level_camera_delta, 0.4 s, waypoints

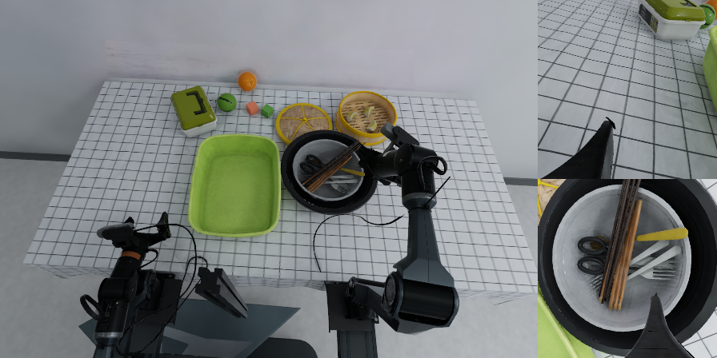R 282 685 399, -6 92 39, 79 28 -54, 44. L -339 790 292, -1 37 93, 98 -19 9, 100. Camera 908, 1 88 47, 100 -1 0

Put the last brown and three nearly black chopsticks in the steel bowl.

R498498498500499501502 L500500500
